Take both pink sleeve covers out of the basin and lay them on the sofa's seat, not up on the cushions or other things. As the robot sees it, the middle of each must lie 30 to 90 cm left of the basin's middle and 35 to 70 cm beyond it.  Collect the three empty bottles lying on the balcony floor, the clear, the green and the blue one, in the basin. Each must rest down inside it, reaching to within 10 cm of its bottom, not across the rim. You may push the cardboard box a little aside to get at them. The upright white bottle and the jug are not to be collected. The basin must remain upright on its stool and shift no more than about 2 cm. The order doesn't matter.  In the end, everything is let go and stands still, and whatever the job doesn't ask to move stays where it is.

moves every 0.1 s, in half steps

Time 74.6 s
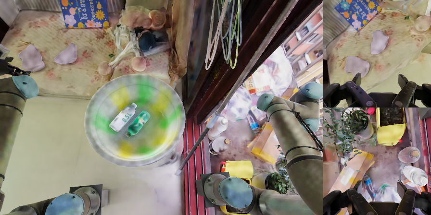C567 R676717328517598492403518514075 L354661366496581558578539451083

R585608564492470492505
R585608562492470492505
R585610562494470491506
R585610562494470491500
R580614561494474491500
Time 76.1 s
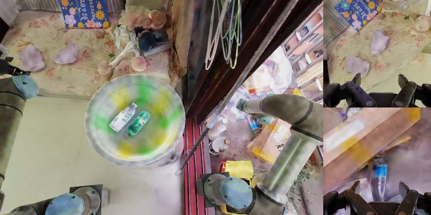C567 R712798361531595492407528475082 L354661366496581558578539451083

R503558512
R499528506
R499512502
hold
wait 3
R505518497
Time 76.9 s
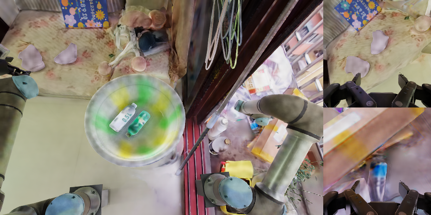C567 R712805362531595492407528475082 L354661366496581558578539451083

R512536491
R523570484
R528586479
R532600480
R531600484
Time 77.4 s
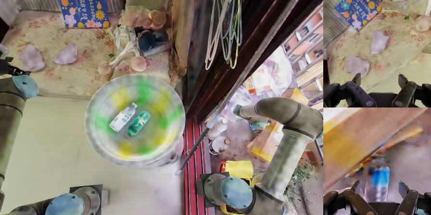C567 R717822359531595492407528475082 L354661366496581558578539451083

R528586489
R523570492
R517552494
R513546495
R507524496500498500460
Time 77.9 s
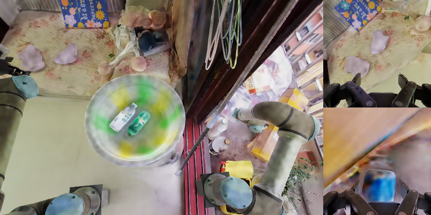C567 R722835358531595492408528475081 L354661366496581558578539451083

R503508497500498500460
R500500498500500500460
R500500498500500500460
R500500498500500500460
R500500498500500500460
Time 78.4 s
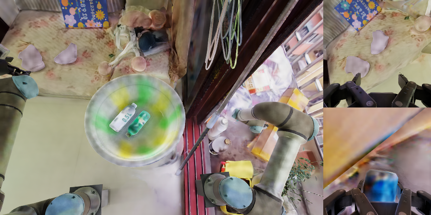C567 R722836357531595493408529474066 L354661366496581558578539451083

hold
hold
R492498492496508501490
R484494483494516501490
R470490470490528500490
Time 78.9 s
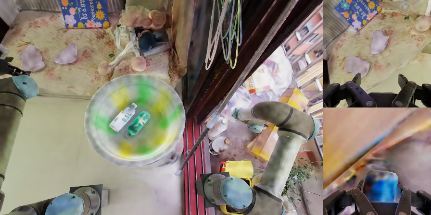C567 R720835355530595488406527480066 L354661366496581558578539451083

R462484464489534498490
R446478455490538500490
R437472451492538502490
R429454445497536503490
R429442445500536502490
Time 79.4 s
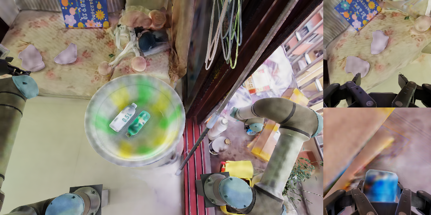C567 R707829344524594474404526506066 L354661366496581558578539451083

R440412449507530504490
R450396456513524503490
R475374471521516501490
R491370481524512498490
R511368493526510498490
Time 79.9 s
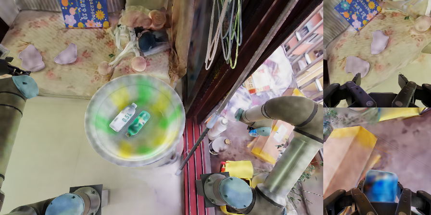C567 R699803335519597483406522524065 L354661366496581558578539451083

R516374496524510498490
R516394500522510499490
R515410501518508500490
R508450500510506500490
R504478501
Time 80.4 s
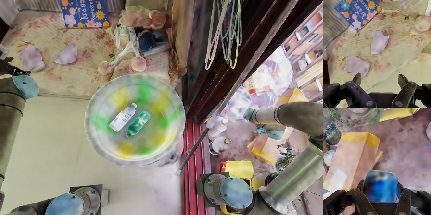C567 R702783335519598495407519532065 L354661366496581558578539451083

R500500500
hold
hold
R489486497502504501490
R479472489503506503490
R456444478503512505490
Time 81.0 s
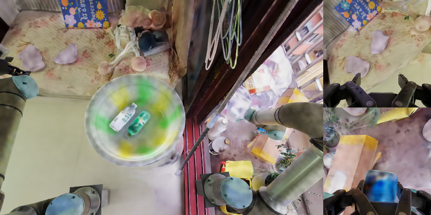C567 R700780334517598495408518536065 L354661366496581558578539451083

R446430472504516507490
R428406464504522509490
R420396458504526509490
R413386453506528509490
R413388453506528509490
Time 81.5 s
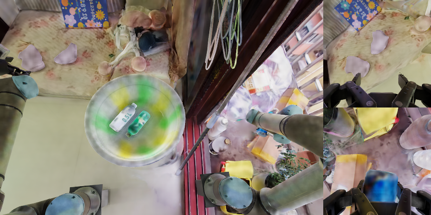C567 R683759324510599496415510552065 L354661366496581558578539451083

R413386453507528511490
R413384455505528511490
R417382456504528509490
R419380456504528507490
R424378457505528505490
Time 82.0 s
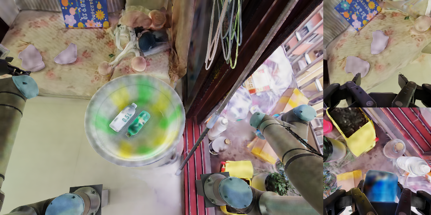C567 R666735315503600498427503568065 L354661366496581558578539451083

R428374458505528505490
R432372459503528503490
R435370460501528504490
R440366463500530502490
R444366464502530501490
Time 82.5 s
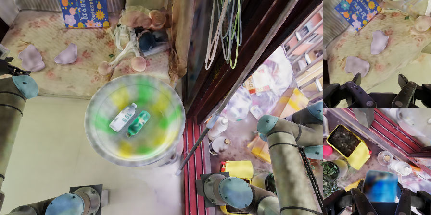C567 R651706305500600500444500583065 L354661366496581558578539451083

R446364464502530500490
R444364464502528500490
R440366463500528500490
R436368464500530500490
R422378465500530500490
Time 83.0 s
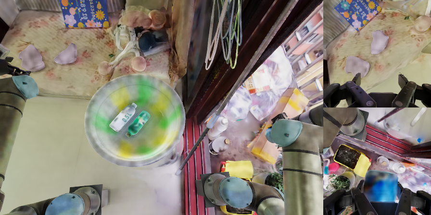C567 R636672296500600500468500595065 L354661366496581558578539451083

R408386469500530500490
R394406472500528500490
R388416478500528500490
R383438483500526500490
R381448485502524500490
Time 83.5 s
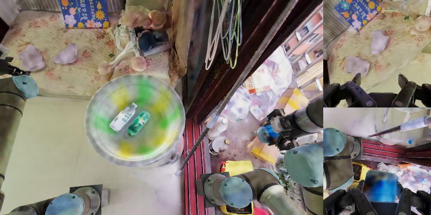C567 R611653291500600500489500599065 L354661366496581558578539451083

R379462486500520502490
R375466487500518502490
R366476489500510500490
R357482489500506500490
R354492492500496500490
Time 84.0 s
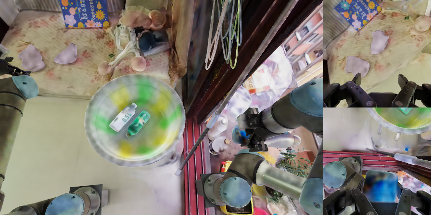C567 R581647288500600500499500600065 L354661366496581558578539451083

R352500492500492500490
R349512495500482500490
R349518497500478500490
R352526501500472500490
R352530501500468500490
